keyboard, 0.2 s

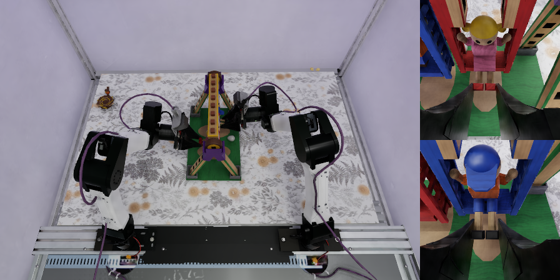R 40 872 594, -99 15 1, 1 -1 100, 28. L -52 854 502, 98 18 -1, -1 0 -100, 28. Camera 944, -1 86 51, 100 1 0

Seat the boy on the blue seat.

R> a1 f2 l1 x28 L> x28
